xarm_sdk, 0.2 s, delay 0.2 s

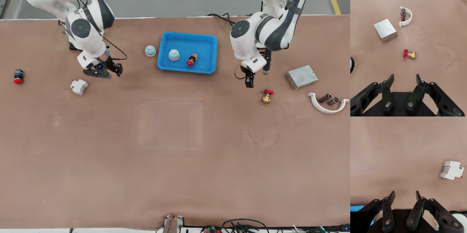R 293 -302 116, -9 2 -100, -15 -99 0, 62. L 344 401 120, 9 41 -91, 98 -22 0, 66. Camera 864 33 1039, -34 -1 -94, 0 100 -2
right.set_servo_cartesian([292.6, -302.3, 116.2, -179.9, 5.2, -8.8])
right.set_gripper_position(633)
left.set_servo_cartesian([344.2, 401.0, 119.6, 179.8, -25.1, 77.5])
left.set_gripper_position(672)

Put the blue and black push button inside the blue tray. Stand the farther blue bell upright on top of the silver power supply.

right.set_servo_cartesian([340.8, -429.5, 120.8, -179.8, 6.9, -3.6])
right.set_gripper_position(691)
left.set_servo_cartesian([276.2, 284.6, 122.2, 180.0, -14.3, 60.9])
left.set_gripper_position(740)
